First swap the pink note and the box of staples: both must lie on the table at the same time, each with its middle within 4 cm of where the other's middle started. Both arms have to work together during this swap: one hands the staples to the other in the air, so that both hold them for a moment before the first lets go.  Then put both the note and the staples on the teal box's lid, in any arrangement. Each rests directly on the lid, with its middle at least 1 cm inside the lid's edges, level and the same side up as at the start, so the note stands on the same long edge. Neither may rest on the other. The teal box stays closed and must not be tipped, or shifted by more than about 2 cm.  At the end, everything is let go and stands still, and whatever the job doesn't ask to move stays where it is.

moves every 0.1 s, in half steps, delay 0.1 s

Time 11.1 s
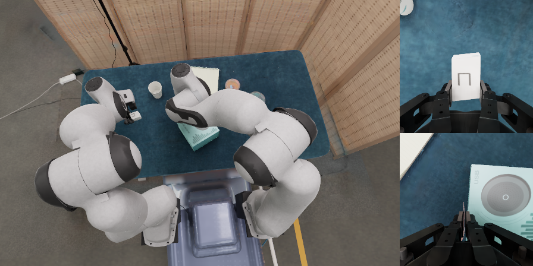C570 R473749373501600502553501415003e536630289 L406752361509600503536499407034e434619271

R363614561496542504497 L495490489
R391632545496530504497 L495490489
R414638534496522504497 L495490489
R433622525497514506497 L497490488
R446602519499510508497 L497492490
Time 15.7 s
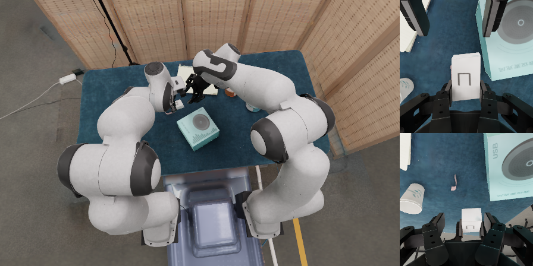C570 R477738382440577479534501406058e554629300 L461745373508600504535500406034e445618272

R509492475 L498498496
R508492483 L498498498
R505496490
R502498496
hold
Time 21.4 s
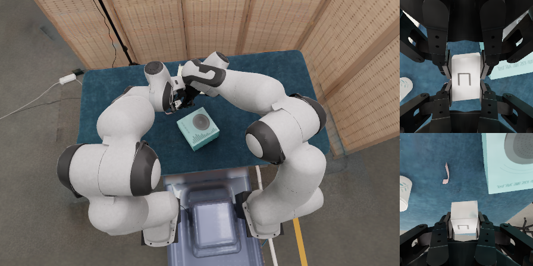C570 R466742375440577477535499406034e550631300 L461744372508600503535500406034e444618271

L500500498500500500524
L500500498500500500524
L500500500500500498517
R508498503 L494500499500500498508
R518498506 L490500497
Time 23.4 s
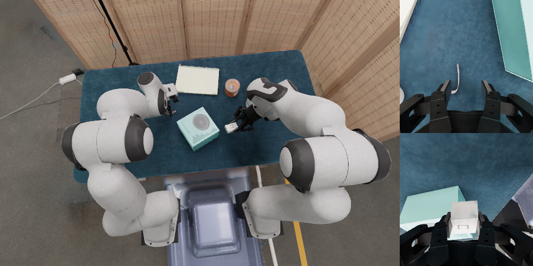C570 R538752346441578480529498404034e568618276 L453767378515599504533499405044e437627290

R608576408503498506490 L494516523
R580600428501498506490 L494516523
R562622446 L494516521
R533622467 L494516520
R514616483 L497514514
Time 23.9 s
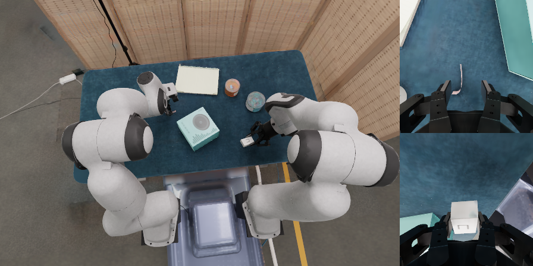C570 R557765332440578481529498404034e573619279 L453768380516599505533499405044e437628291

R500590496 L499510508
R495566508 L502504504
R492540515506500505490
R490524517506500505490 L502494498
R488514515506502503490 L502494498
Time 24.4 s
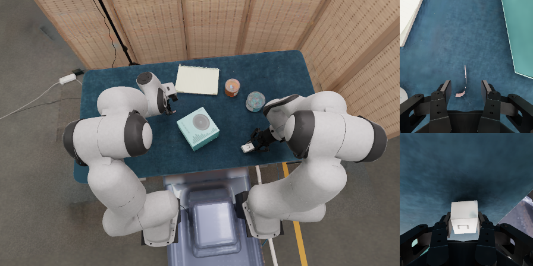C570 R559778329440577478530496405034e575624293 L452770382517598505533499406044e436630294

R489510513506502503490 L500494496
R487508511506502505490 L500494496
R487508509506502505490 L500494496
R489508505 L500494496
R496508504 L500494496
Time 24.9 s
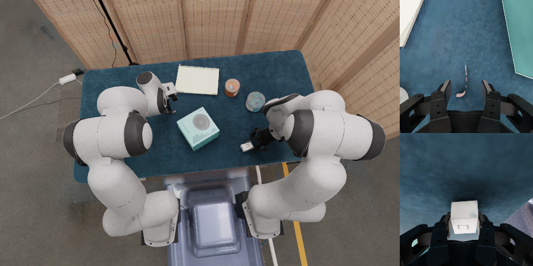C570 R558779330439577480529499404034e575625294 L452770382517598505533499406044e436630294

R500506502 L500494496
L500496496
L503498494
L503498494
L503500492
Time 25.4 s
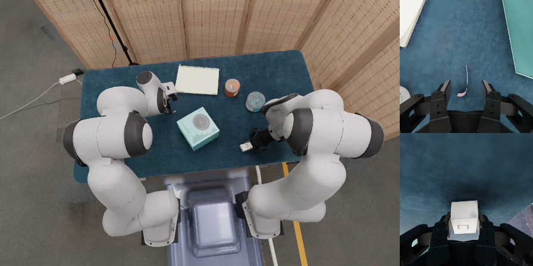C570 R557780330439577481530500404034e575625295 L452769382517598506533500406044e436629294

L503500492
L503500494
hold
hold
hold
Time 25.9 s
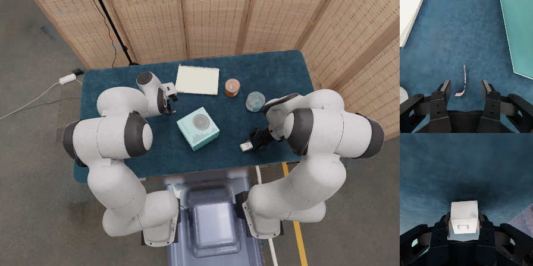C570 R558780331439577481529500404034e575625295 L453769381517598505533500406044e436629293

hold
R498498498500500500524 L502508502500498500493
R498498498500500500524 L504516504500498500493
R498498498500500500524 L507536507500496500487
R500496498500500500518 L509556511500494500492
R500496498500500500509 L507568513500494500494
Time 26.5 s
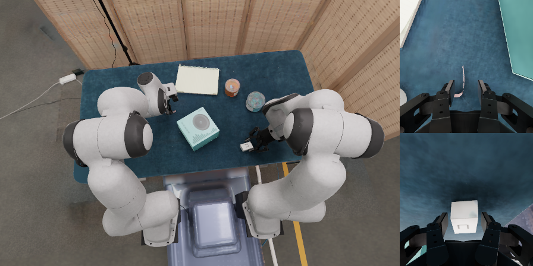C570 R558780331439577481529500404053e575625295 L453770381517598505533499406031e436629294

R500496498 L502574516502494500500
L498566518502494500500
R500496498 L496556522502494500500
L496538524
R500496498 L495526526
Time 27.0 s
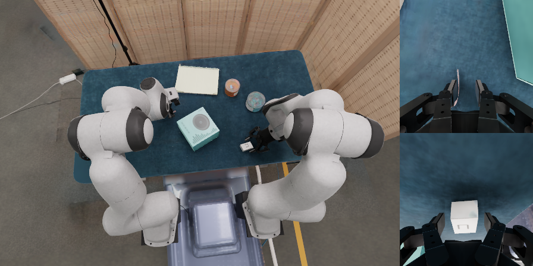C570 R558780331439577481529500404058e575625295 L455778379517598504534498406028e436633298

R500496498 L495520526
R500496498 L496518524
R500496498 L496518522
R500496498 L496518518
L497514512
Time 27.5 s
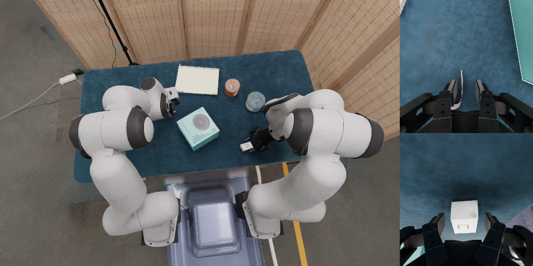C570 R558780331439577481529500404058e575625295 L454780381517598505535499406028e436634300

L497510508
R500498496 L498504504
hold
L500494498
L500494498
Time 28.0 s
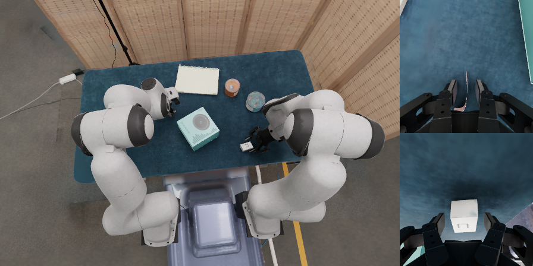C570 R558780330439577481529500404058e575625294 L454782383517598506536499407028e435636302

L500494496
L500494496
L500494496
L498494496
L498494496
L498494496
R500500500498500500460 L498494496500500500472
R500498500498500500460 L501496494500500500472
R500498500498498500460 L501496494500500500475
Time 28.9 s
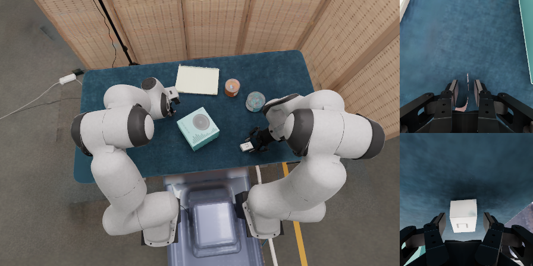C570 R558779330439577481529500404051e575625294 L454781383517598506536500407020e435636302

R500498500500498500460 L501498494500500500484
R500498502500500500463 L501498494500500500493
R500498502498500500466 L500498496
R500488502498500500466 L500488498
R500478502500500500466 L500480500
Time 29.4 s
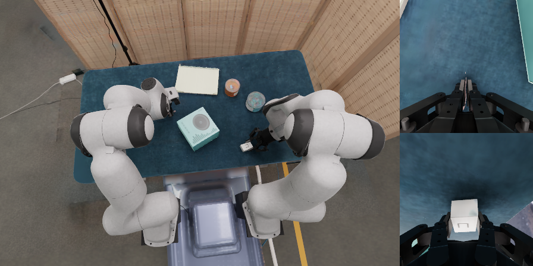C570 R558779330439577481530500404034e575625294 L454781382517598506536500407003e436635301

R500456504 L502458502
R500436504 L502438500
R500436500 L502436496
R498442498 L505442494
R497462494 L505462492
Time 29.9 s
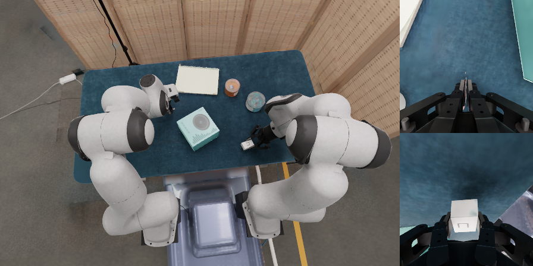C570 R558772331438576480530499405034e574622288 L454774383516599507535501406003e437632297

R497480492 L505482492
R499494492 L505496492
R499500492 L505502494496498496497
R501502494 L505502494496498496497
R500502496 L504502498
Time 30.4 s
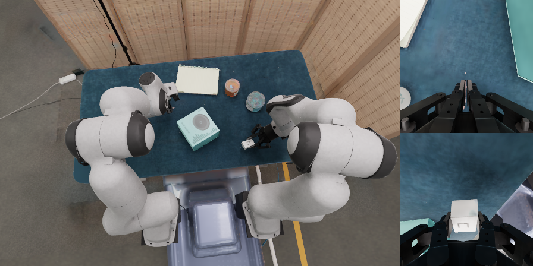C570 R558768331438576481529500404034e574620283 L453770383515599507535502406003e437630294

L504500498
hold
hold
hold
L500500504
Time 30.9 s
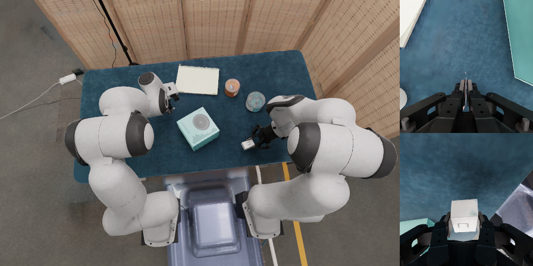C570 R558768330438576481529500404034e574620283 L454770382516598506537500407003e437630294

L500500504
L500500504
L500500504
hold
hold
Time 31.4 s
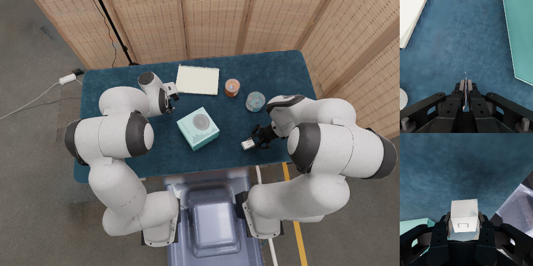C570 R558768330438576481529500404034e574620282 L454770382517598506536500407003e437630294

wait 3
R498488502 L500494500
R496476502 L500484500
R479448508 L507460495
R462420514 L511436487
R416406532 L534414463
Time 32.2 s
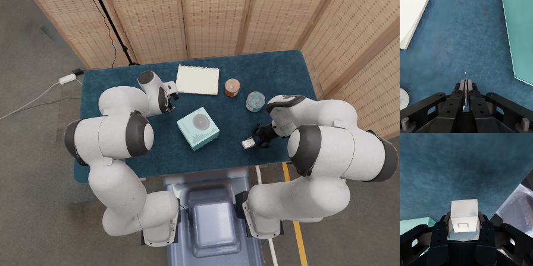C570 R557766331439577481529500404034e573619280 L454768382517598506536499407003e437629293

R381402544 L550400439
R348418557498502500490 L574410407
R328436567 L586426382
R322456575498504504490 L594450367499498506497
R325474581498506504490 L594466361499496506497
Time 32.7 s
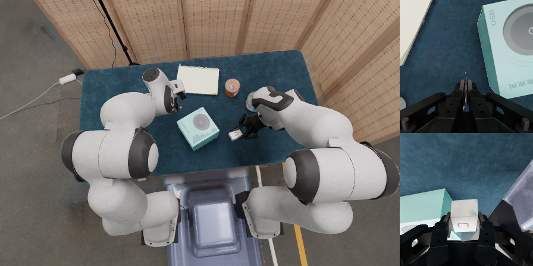C570 R536751339440578482530500405034e567616269 L467754374519598505534498406003e443622280

R335494584496506504490 L583486372501494506497
R343510585495506506490 L572500387503494506497
R374534572493506505490 L542518420505494507497
R403554561493506505490 L521532450506494505497
R439560544493506505490 L503532474506492503497
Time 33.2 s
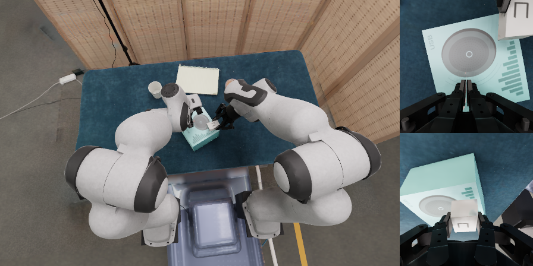C570 R510748350441579483529501404034e562617275 L483754354518598503532497405003e450617266

R463556532493506505490 L495530489506492503497
R473540525495504506490 L498522498506494503497
R476524522497502508490 L500516500504494502497
R476512520499502508490 L502510502504494502497
R476506520501502508490 L502508502504494502497
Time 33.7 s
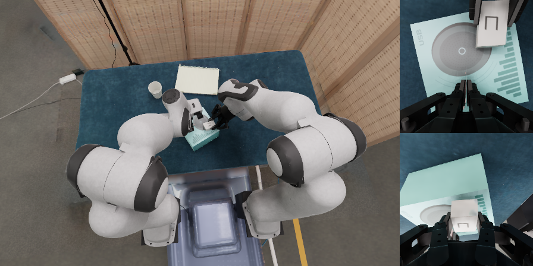C570 R507755352441579482528498404034e560620283 L483757352517598503533497406003e450618267

R478506518501502508490 L502506502506496503497
R478506518501500508490 L502506502506496503497
R481508514 L502506500
R487508511 L500506498
R493506505 L498504498
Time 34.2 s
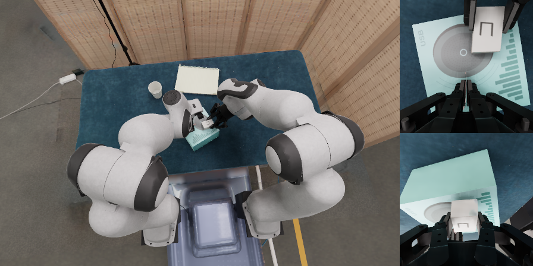C570 R505755354439577482527500404034e560621285 L483757352517598506535499406003e450618267

R498502504 L496502500
L496502500
L496500500
L496500500
hold
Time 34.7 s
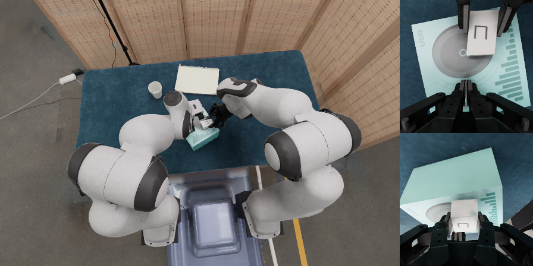C570 R504756355438577482528500404034e560622287 L484758352516598506535500406003e450618268

hold
hold
hold
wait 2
R502498496500500500524 L500500498498500500525
R502498496500500500524 L500500498498500500525
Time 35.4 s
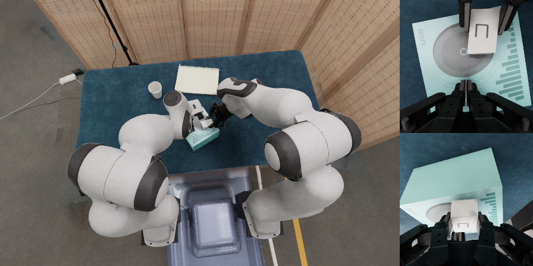C570 R504756355438577482527500404034e560622287 L483758352516598506536500407004e450618268

R502498496500500500524 L500498500498500500523
R502496496500500500518 L502496500500500500514
R500488496500500500509 L502488502500500500506
R500480496 L504480502
R500456496 L502456502
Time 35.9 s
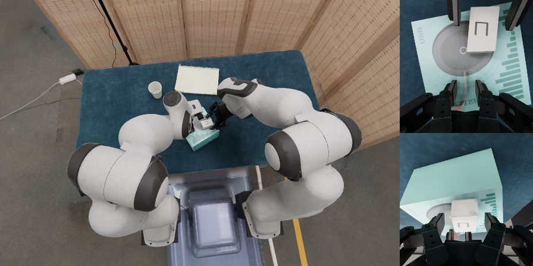C570 R504756355438577482527500404058e560621286 L483758352516599506536500407028e450617266

R500432496 L502432502
R517406496 L488402501
R533388495 L474380497
R555396495 L456386494
R569412495497500494500 L447400489
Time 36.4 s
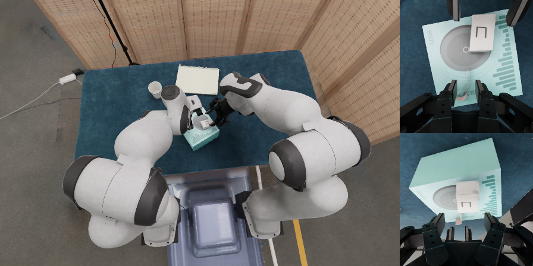C570 R505744356436575483528501404058e561619280 L481748353515599505536499407028e450616259

R563440490497502494500 L453428487
R552462487497500494500 L463452486
R532482483497500494500 L479474486
R520494482495500493500 L491488487
R514498481495500493500 L497492490
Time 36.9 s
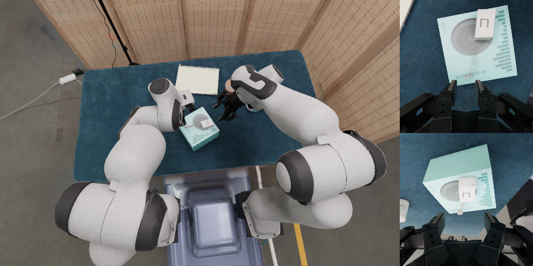C570 R513734358436576484527502404058e564617272 L473737352514599506536501407028e450615248

R512498481495500493500 L499494492
R512498483495498493500 L501492492
R512498483497498494500 L501492492
R510496485 L499492494
R505496490 L498492496
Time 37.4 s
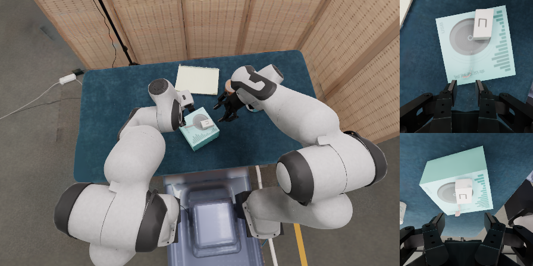C570 R514735356438576482527500404058e564617271 L473737351516599506536500407028e450615247

R503496492 L498494496
R498498496
hold
hold
hold
